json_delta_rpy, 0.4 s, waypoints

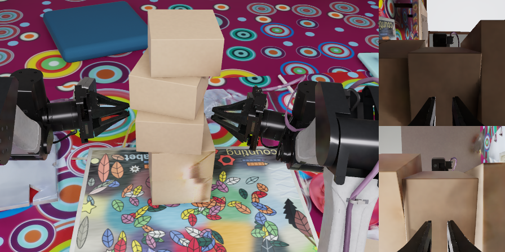R 441 -128 187, 33 94 -1, -2 0 -100, 13. L 457 64 184, 18 -98 0, 2 1 100, 13. Camera -249 5 714, 77 -9 -63, -7 -100 5

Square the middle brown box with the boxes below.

{"right": {"position": {"x": -3.5, "y": 22.4, "z": -0.3}, "rotation": {"roll": 0.2, "pitch": -0.2, "yaw": 2.0}}, "left": {"position": {"x": -7.8, "y": -24.9, "z": 0.0}, "rotation": {"roll": 0.0, "pitch": 0.0, "yaw": -2.8}, "grip": 0.14}}
